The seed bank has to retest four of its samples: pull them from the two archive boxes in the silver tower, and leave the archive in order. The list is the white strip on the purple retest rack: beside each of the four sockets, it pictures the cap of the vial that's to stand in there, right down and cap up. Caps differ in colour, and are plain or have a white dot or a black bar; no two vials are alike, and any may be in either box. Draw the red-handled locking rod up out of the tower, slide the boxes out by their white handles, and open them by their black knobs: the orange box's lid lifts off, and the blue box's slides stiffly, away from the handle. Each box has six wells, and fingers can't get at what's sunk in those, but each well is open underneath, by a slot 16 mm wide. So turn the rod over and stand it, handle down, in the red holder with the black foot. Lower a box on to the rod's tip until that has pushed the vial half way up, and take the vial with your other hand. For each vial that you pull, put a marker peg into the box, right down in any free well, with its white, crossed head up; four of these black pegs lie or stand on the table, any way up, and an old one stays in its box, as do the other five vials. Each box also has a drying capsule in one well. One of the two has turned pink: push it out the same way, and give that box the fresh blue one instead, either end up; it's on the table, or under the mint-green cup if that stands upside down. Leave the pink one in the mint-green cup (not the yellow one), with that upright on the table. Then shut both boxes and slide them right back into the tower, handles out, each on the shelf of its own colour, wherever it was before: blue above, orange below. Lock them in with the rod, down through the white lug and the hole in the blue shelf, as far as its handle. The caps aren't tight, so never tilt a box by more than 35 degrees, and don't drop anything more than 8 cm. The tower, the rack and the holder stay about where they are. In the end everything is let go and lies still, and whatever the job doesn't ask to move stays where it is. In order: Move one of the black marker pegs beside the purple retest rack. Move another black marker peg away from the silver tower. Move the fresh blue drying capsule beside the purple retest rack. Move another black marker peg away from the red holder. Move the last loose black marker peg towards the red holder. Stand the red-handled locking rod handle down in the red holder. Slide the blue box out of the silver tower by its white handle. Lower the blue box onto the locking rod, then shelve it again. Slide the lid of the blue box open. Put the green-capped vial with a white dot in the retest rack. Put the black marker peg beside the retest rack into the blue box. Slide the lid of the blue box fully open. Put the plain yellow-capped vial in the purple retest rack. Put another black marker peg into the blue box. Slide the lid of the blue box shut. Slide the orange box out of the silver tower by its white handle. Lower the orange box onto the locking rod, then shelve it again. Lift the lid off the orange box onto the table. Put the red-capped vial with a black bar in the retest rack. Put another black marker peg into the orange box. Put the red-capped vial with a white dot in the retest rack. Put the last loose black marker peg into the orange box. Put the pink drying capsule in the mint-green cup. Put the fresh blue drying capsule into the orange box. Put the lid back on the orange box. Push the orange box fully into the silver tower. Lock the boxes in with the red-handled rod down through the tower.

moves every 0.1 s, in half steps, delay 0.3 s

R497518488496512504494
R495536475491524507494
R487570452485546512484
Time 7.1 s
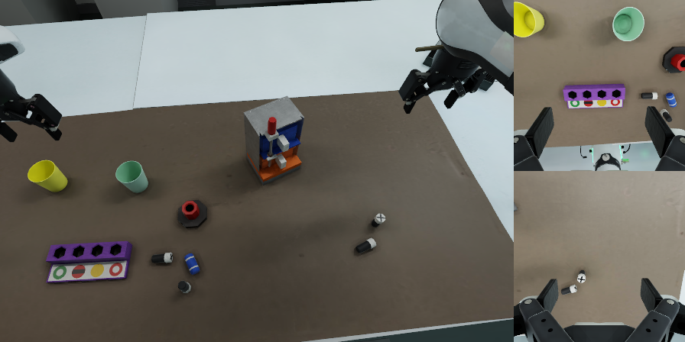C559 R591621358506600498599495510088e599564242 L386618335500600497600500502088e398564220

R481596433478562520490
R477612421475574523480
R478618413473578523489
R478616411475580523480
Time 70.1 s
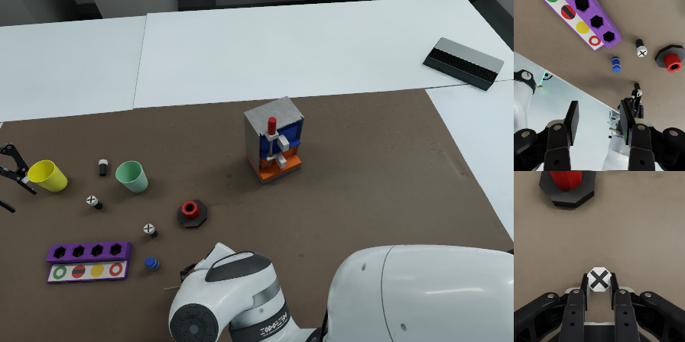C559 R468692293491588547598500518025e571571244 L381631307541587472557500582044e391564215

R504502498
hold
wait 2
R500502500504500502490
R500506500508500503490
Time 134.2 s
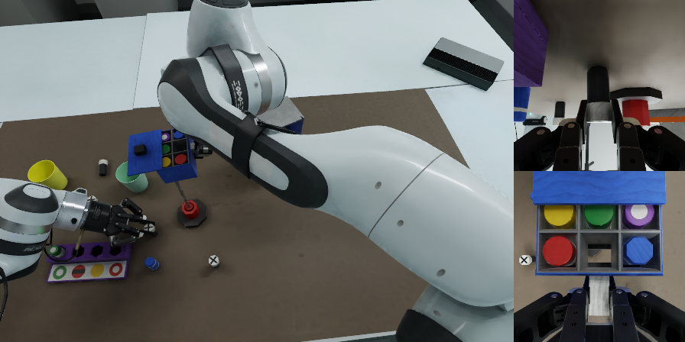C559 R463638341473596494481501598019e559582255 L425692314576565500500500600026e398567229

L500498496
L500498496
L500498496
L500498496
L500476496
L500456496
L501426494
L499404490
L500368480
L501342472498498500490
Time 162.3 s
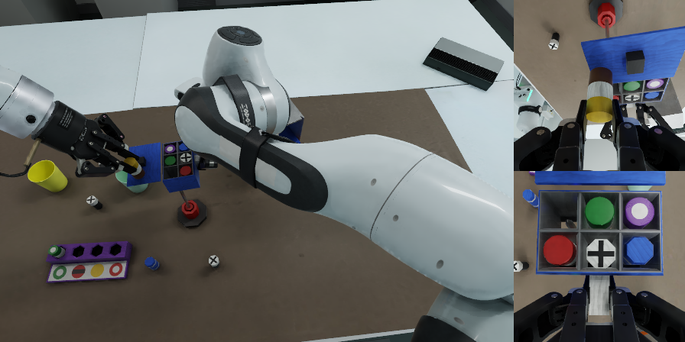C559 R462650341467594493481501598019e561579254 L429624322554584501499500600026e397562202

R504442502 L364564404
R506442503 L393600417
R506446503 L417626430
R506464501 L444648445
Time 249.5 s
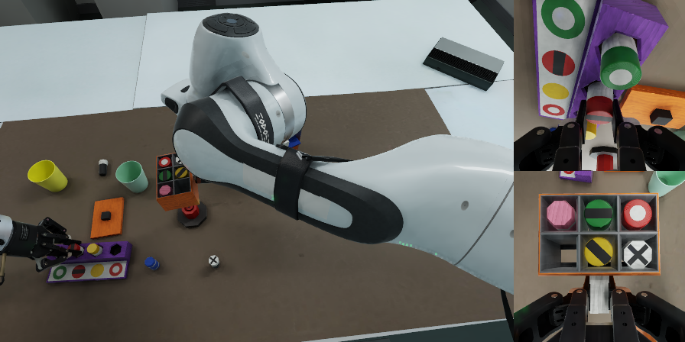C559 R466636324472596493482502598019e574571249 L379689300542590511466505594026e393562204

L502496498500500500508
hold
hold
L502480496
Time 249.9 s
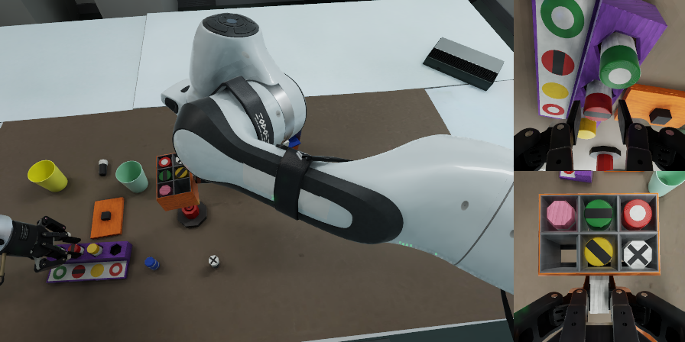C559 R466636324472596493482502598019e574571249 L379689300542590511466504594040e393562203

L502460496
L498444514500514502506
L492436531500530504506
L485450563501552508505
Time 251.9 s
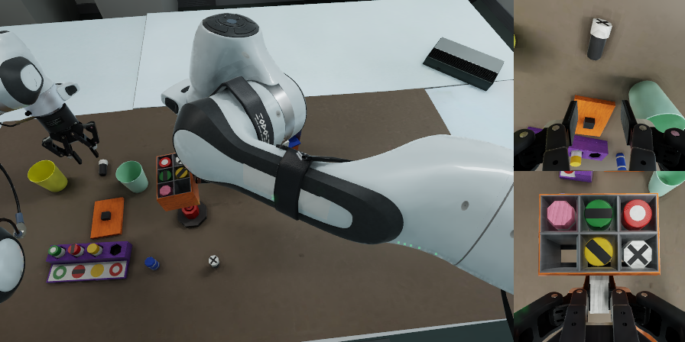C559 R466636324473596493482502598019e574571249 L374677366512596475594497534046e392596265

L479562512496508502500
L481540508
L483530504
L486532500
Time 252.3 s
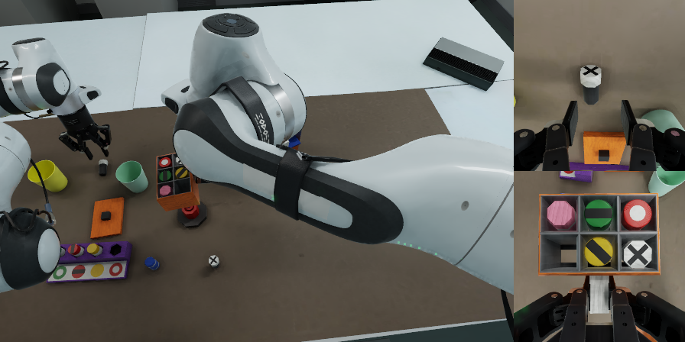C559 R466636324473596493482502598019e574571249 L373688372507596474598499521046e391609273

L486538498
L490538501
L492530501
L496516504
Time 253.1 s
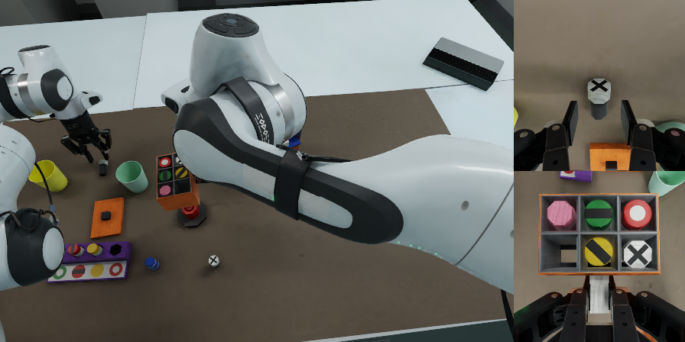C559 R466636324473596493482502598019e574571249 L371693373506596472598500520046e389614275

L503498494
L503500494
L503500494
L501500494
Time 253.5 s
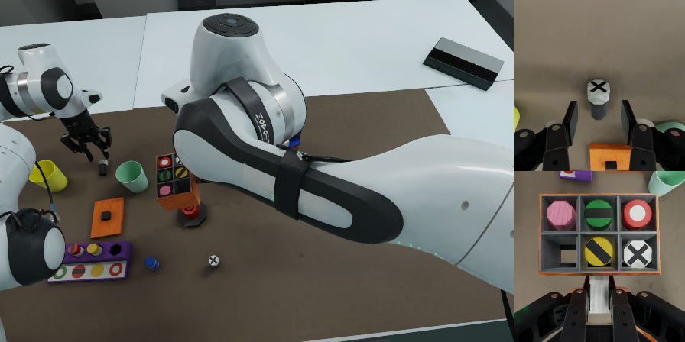C559 R466636324473596493482502598019e574571249 L371692373506596473598500520046e389614275

L501500494
L501500494
L500498496
L502498496
L502496498
L500496498
L500496498
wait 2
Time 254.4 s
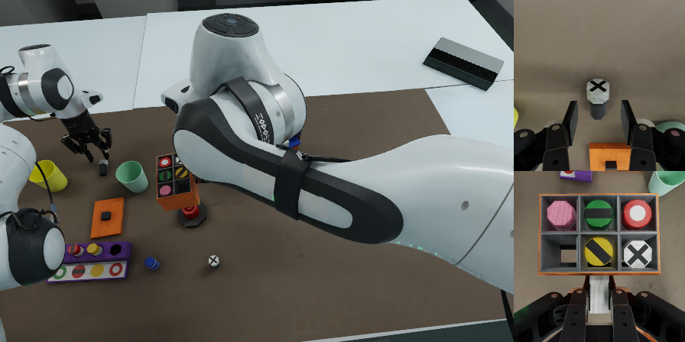C559 R466636324473596493482502598019e574571249 L371692373506596472598500520046e390614275

hold
L498502504
L498502504
L498502504
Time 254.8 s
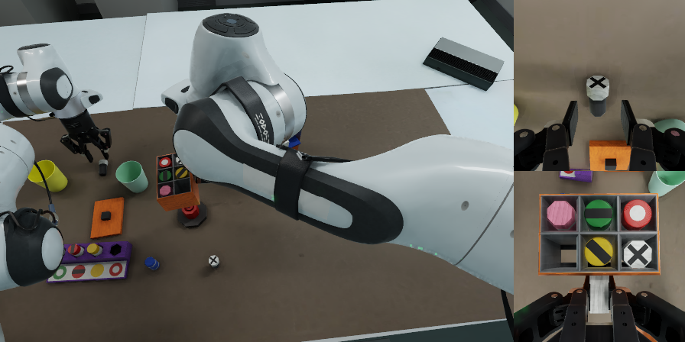C559 R466636324473596493482502598019e574571249 L371691372506596472598500520046e390613275

L498520504
L498538504
L498552504
L498560504
L497546506
L497532506
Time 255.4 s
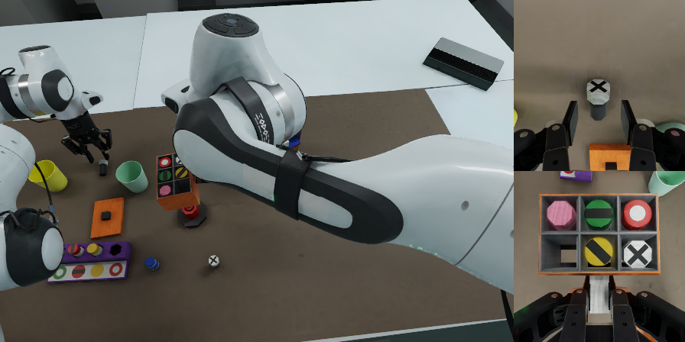C559 R466636324473596493482502598019e574571249 L371694372506596473598500520046e390613275

L499518508
L499510508
L499508508
L499508508
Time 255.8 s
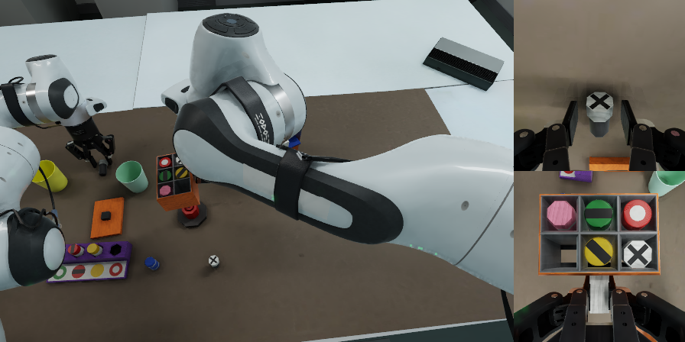C559 R466636324473596493482502598019e574571249 L371699372506596472598500520046e390614275

L499508508
L499508508
L499506508502500500460
L499504508502500498460
L499500506502500498460
L500498504500500498472
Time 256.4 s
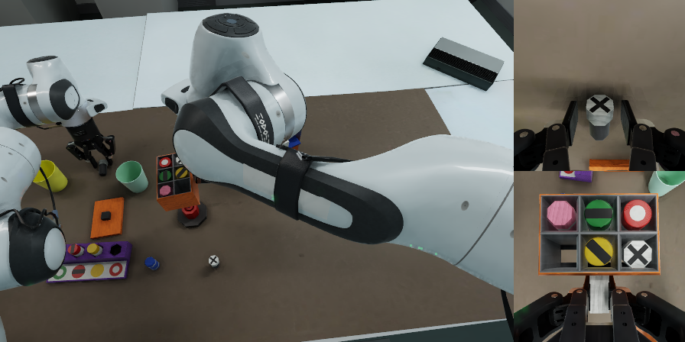C559 R466636324473596493482502598019e574571249 L371700372506596472598500520044e390614275

L500498502500500498476
L500498500500500498476
L500500498498500498476
L500498496
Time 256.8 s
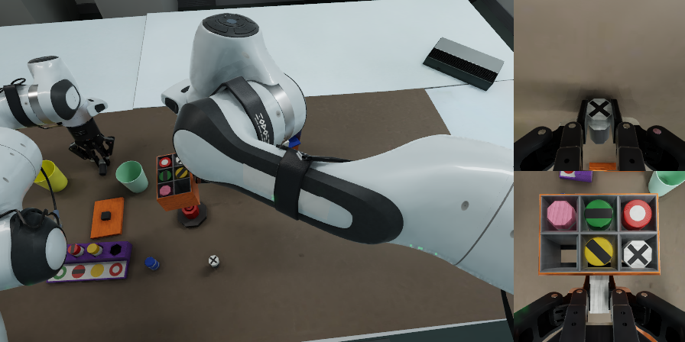C559 R466636324473596493482502598019e574571249 L371700373505596473598500520025e390615276

L500498496
hold
hold
L504478498
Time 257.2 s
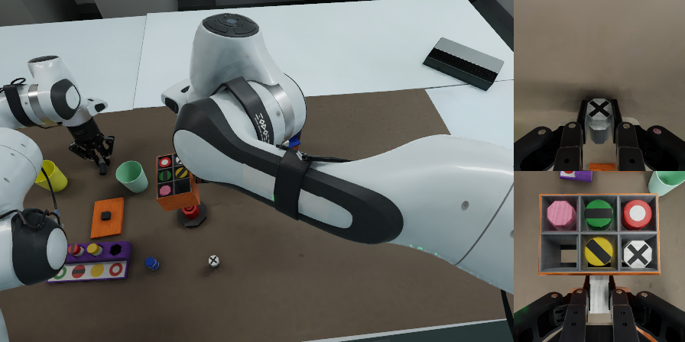C559 R466636324473596493482502598019e574571249 L370700373505596473598500520025e390615276

L504456498
L506426499502502498490
L508404497504502496490
L515368488509506495490
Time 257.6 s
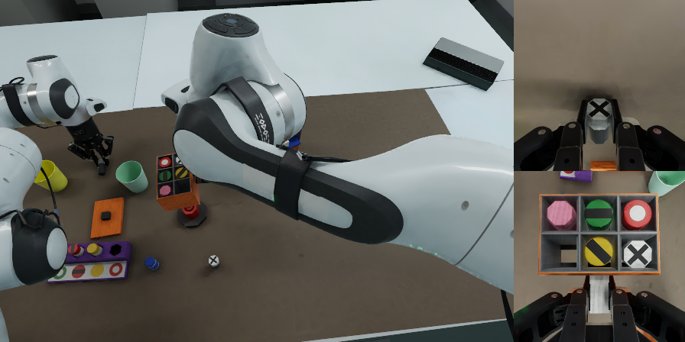C559 R466636324473596493482502598019e574571249 L370699373506596472598500520025e389615276

L522338480511508491490
L531318471513510489490
L536310464514512487490
L539314460514512487490
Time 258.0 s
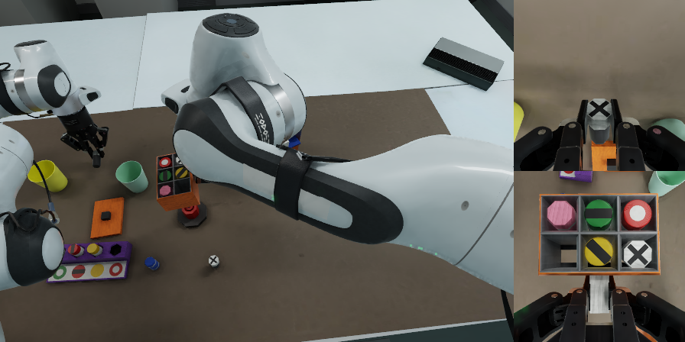C559 R466636324473596493482502598019e574571249 L371684374506597476599498517025e390611274

L539320458512512485490
L543328457514514485490
L547332457516516484490
L560338452522522480490
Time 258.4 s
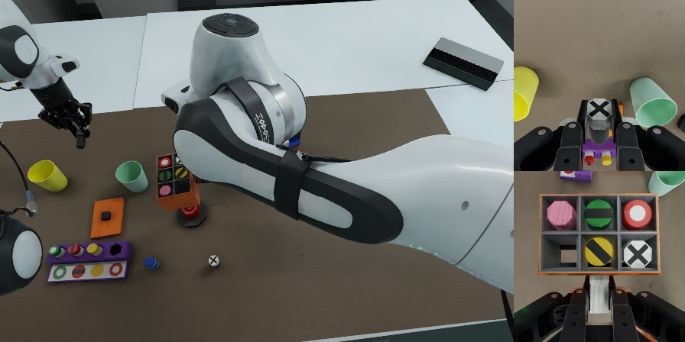C559 R466636324473596493482502598019e574571249 L375655372509598483599493510025e390599267

L573342446527526477490
L595362428535534472490
L613380410542540469490
L633414390548544465490
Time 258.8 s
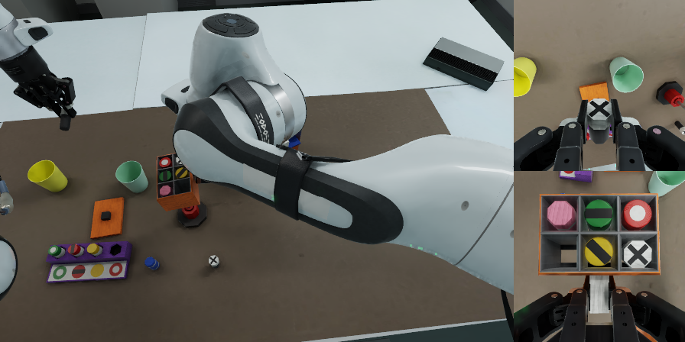C559 R466636324473596493482502598019e574571249 L382629368516599493599484498025e391588258

L646444370550548463490
L653472356555550462490
L654492348557550462490
L652510348559550460490
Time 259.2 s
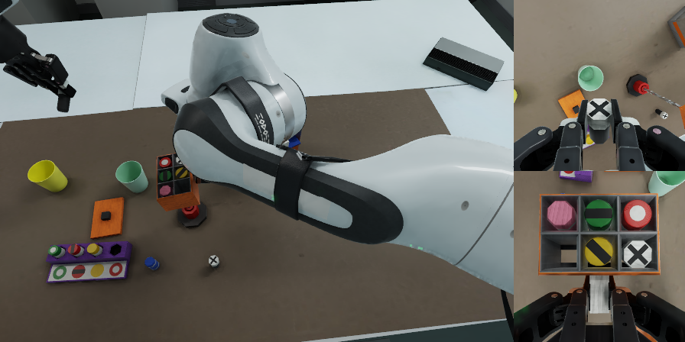C559 R466636324473596493482502598019e574571249 L399610361533594511591471470025e394573239

L652518350559548462490
L649526354561548463490
L649530358561546463490
L645530361561546463490
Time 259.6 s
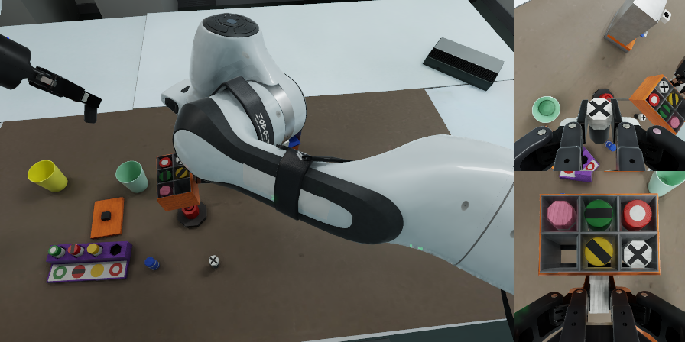C559 R466636324473596493482502598019e574571249 L423604345559578523569467436025e398563212

L638530365561548461490
L623526375561546461490
L610524386559546460490
L572536414543530473490
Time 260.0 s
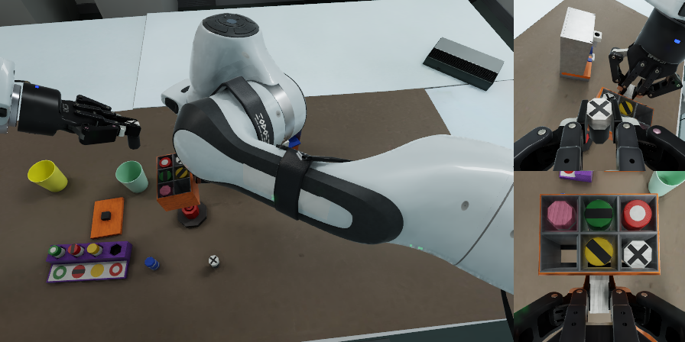C559 R466636324473596493482502598019e574571249 L447605329580555524540480411025e399562195

L541548436526518483490
L515538453511508491490
L502522464505502494490
L497512472
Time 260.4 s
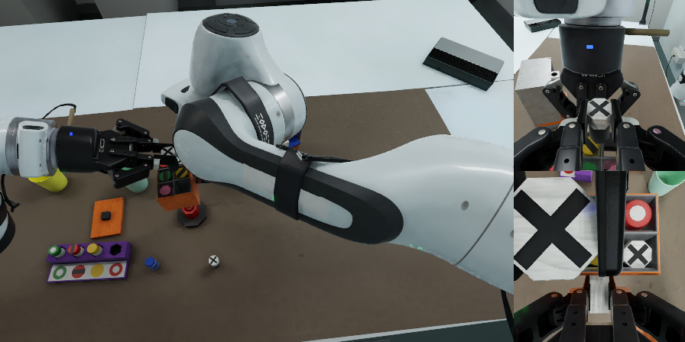C559 R466636324473596493482502598019e574571249 L462609319592535517519499402025e397562190

L497506473
L499508472
L499508472
L499506474
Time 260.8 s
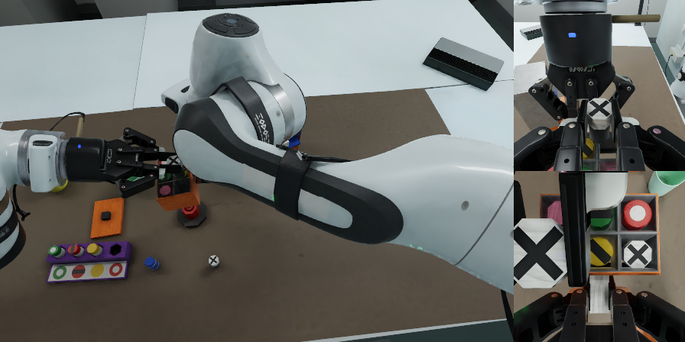C559 R466636324473596493482502598019e574571249 L462611318593534517517501402025e396562189

L499504478
L498502486
L498500496
hold
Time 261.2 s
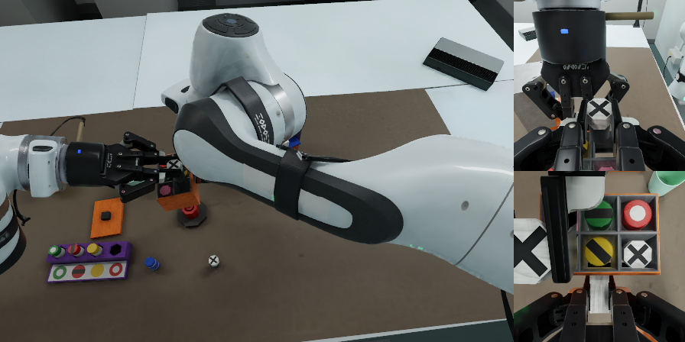C559 R466636324473596493482502598019e574571249 L462612315593533516517500401025e396563188

L499502508
L501502508
L501502508
L501502506
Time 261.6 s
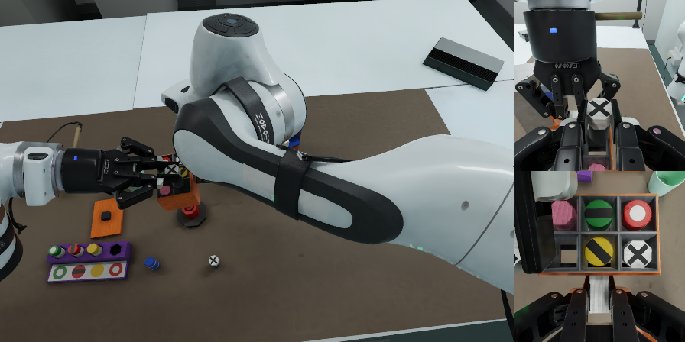C559 R466636324473596493482502598019e574571249 L462612313593532517518501402025e395563185

L501502506
L501502506
L501502506
L501502506
L501502506
L501502506
L501502506
L501500506
L502500504
L502498504
hold
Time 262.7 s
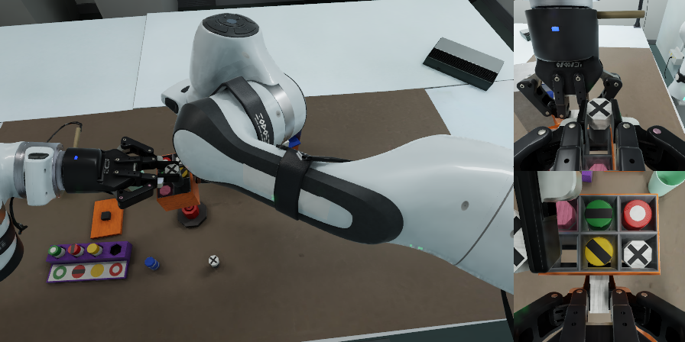C559 R466636324473596493482502598019e574571249 L462612314593533517518501402025e395563186

hold
hold
hold
hold
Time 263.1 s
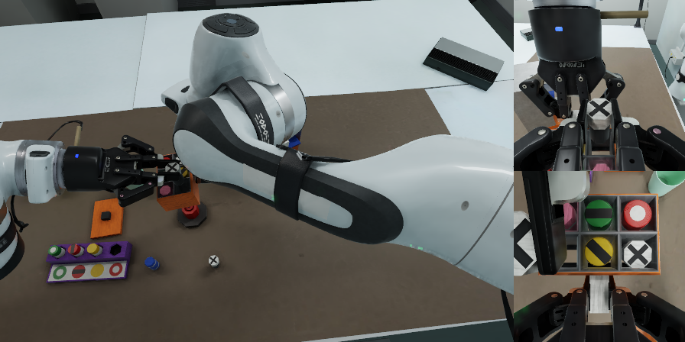C559 R466636324473596493482502598019e574571249 L462612315593533517518501402025e395563186

L500510496
L500518498
L500526498
L500530496
L500532496
L499532494
L499536494
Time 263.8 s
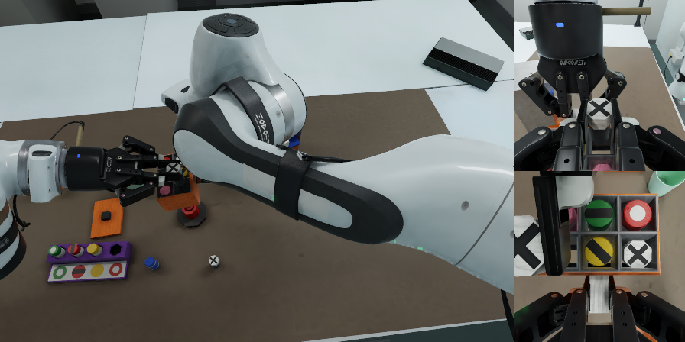C559 R466636324473596493482502598019e574571249 L462614315593533517518500402025e395563187

L499544494
L499542494
L498538496
L498528496
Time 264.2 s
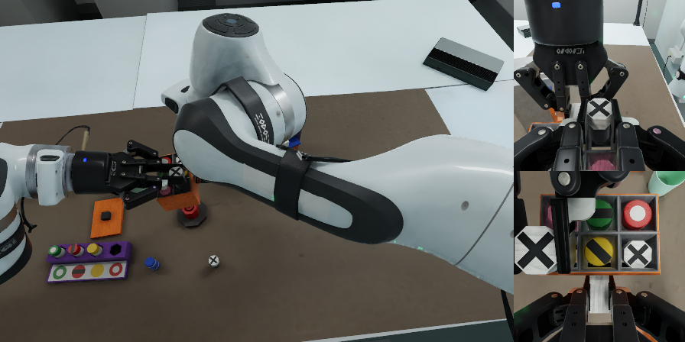C559 R466636324473596493482502598019e574571249 L463618315593533516517499402025e396562189

L498520496
L498514496502498500516
L499510494502498500516
L499508494504498500516
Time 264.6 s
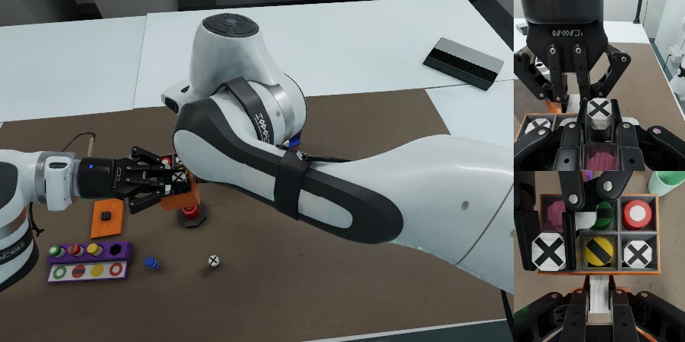C559 R466636324473596493482502598019e574571249 L463622315593533516517499402025e396562190

L499508494504498500509
L497508494
L497506494
L497484494
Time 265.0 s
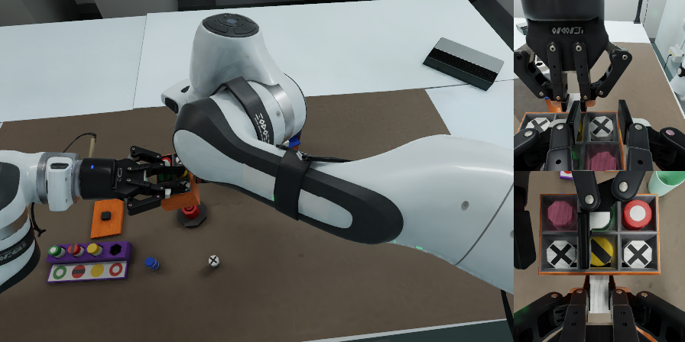C559 R466636324473596493482502598019e574571249 L463623315593533517518500402040e396562191

L497460494
L487456509498506520500
L475454523495510540500
R500510500499500506490 L463468542493514562505
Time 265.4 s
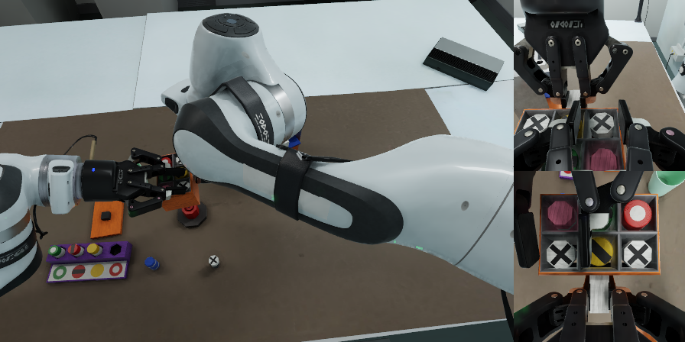C559 R466636324473596493482502598019e574571249 L463623315593533517518501402040e396562191

R500518500497500512490 L455480559492516574505
R500530498496500514490 L452498571489518579505
R503534492494498513490 L449512581485520583500
R507538493495496511490 L455524575484516569500
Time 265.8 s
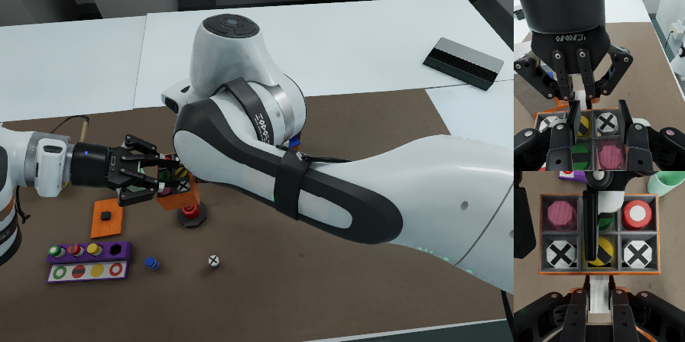C559 R465637325471596494482501598019e574571248 L459618317583554513512505401045e397562192

R507538493495496507490 L462532568486510553500
R505538493495496506490 L472528549490504533500
R503536492497496506490 L475520529492502519500
R501522492497496506490 L476508515492498513500
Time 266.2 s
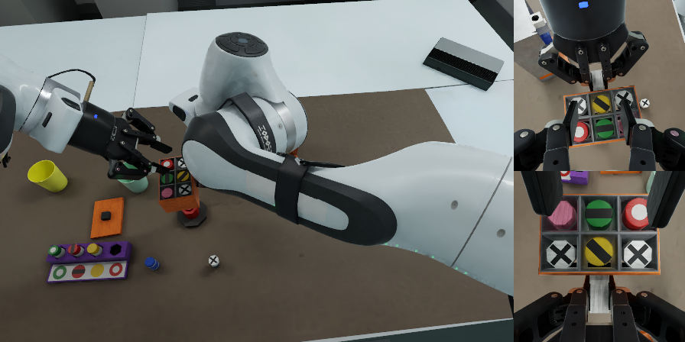C559 R465643325468595494483501599019e575570248 L454619325560580504501504400045e400562202

R499512494497494506490 L475502507493498509500
R497500492495494506490 L475500503493498509500
R497496494495494507490 L477502503493498509500
R497494494495496507490 L483502506495498507500
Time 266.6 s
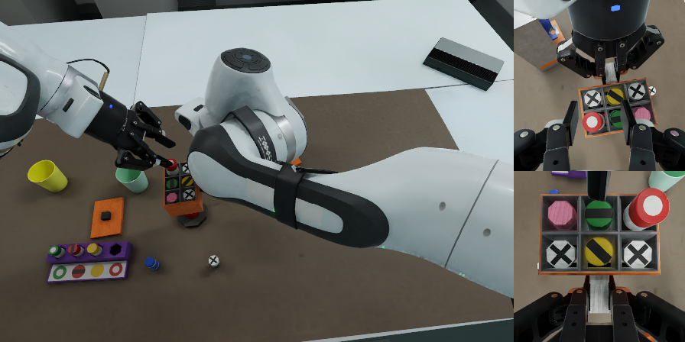C559 R466648325468595494484501599019e575570248 L454621329556583502499503400045e401562208

R497496494495496506490 L491502507497498506500
R498496496498496504490 L497504506
R500498496 L500504502
R501498494
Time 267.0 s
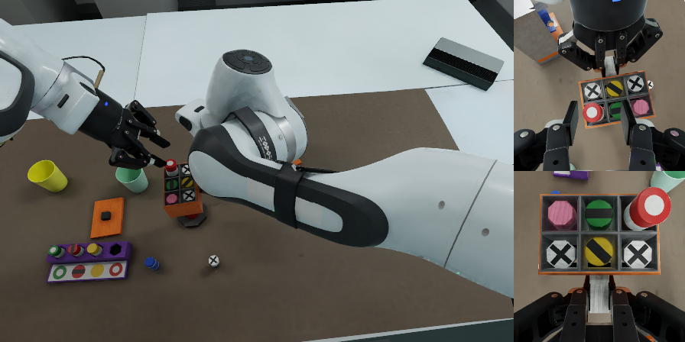C559 R466648325467594493483502598019e575570248 L451621329553585501500501400045e401562209

R500500496
hold
hold
hold
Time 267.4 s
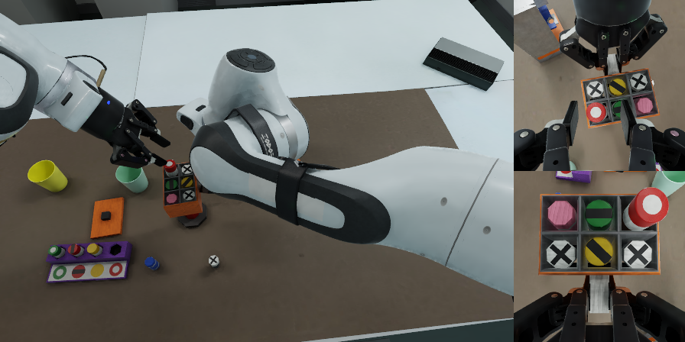C559 R466648324466594492481502598019e575570248 L451622330552585500500500400045e401562210

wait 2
L500516498
L500532500
L502554502
L502574504
L503578506
L505574507
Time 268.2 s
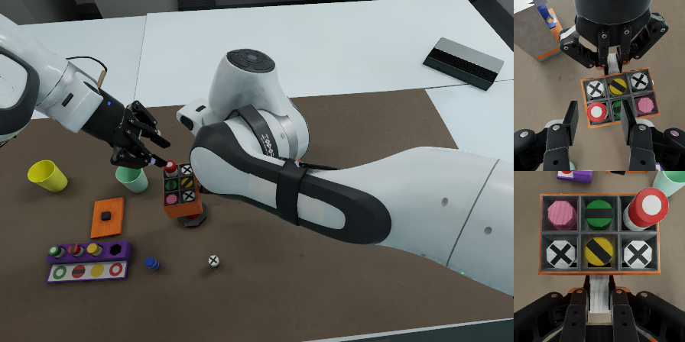C559 R466648324466594492481502598019e575570248 L451624329552585500501499400045e401562210

L507550505
L507530505
L510514503505502494500
L508508503505502494500
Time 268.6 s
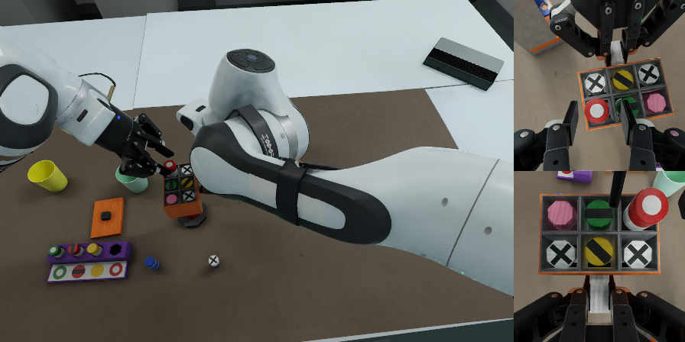C559 R466648324466594492481502598019e575570248 L450634330551586499501499400045e401563211

L508506503505500494500
L510506503505500494500
L510506501503500494500
L508504499
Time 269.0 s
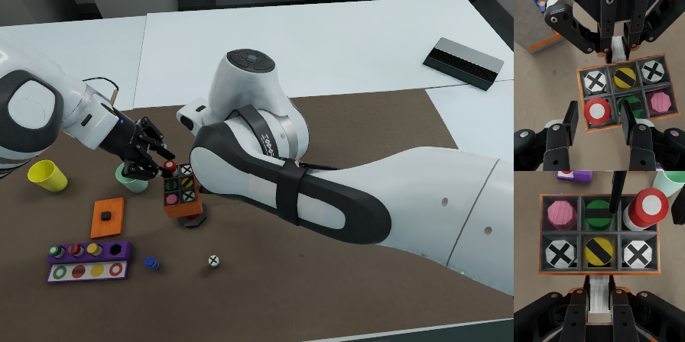C559 R466648324466594492481502598019e575570248 L450635330551586499500499400045e402563212

L506500499500500498460
L504498498500500498460
L502496498500500500460
L500498500500500500472
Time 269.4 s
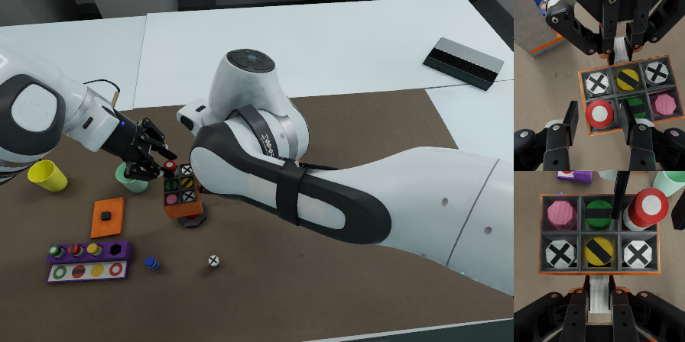C559 R466648324466594492481502598019e575570248 L451636330553585500500500400044e402563212

L498498500500500500474
L496498500500500500474
L496498500500500500474
hold
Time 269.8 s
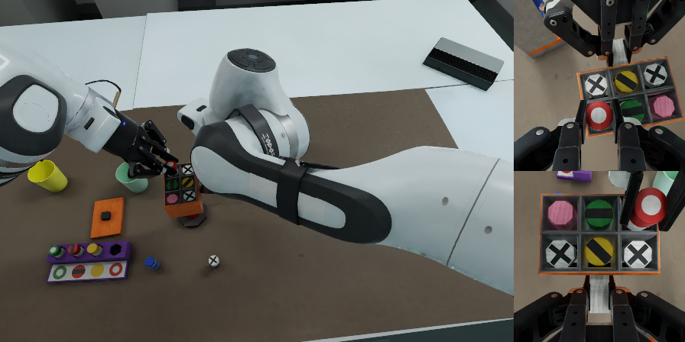C559 R466648324466594491481502598019e575570248 L452636330553585500500500400027e402563212

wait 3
L498478500
L498456500
L498428500
L498408498
L466430478
L436464459498498500490
L393490431
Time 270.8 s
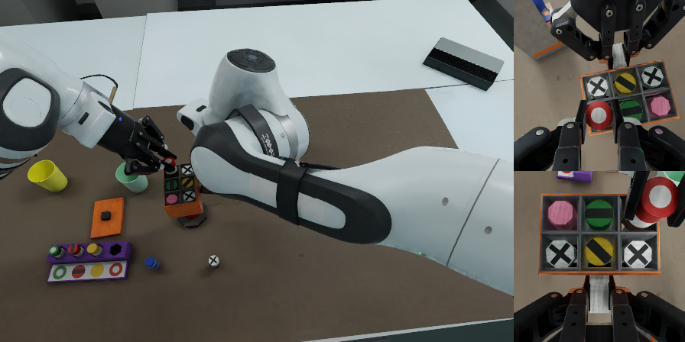C559 R466648324466594491481502598019e575570248 L452629330554584501499501400027e401562210

L365500412496498500490
R502482502 L351510396
R502464502 L348516388498500500490
R502442502 L356540389
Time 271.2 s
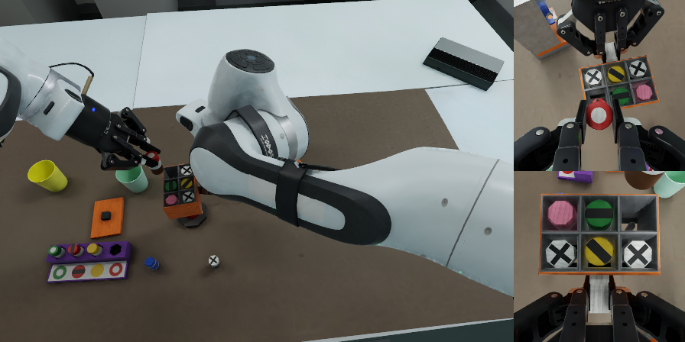C559 R465648324466594491481502598019e575570248 L441624326556583501500501400027e399562205

R502428502 L365560392500500502490
R499436526 L394600409
R496452550 L418630426
R493476580 L448656448
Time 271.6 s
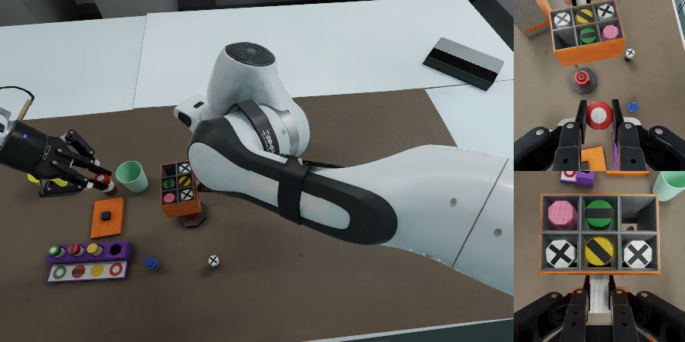C559 R465642323465593491480502598019e576570248 L418627312558582501501501400027e396562194

R485498601 L464670462500500504490
R478514604 L473674471
R473522598 L472674479
R478520574 L477650489
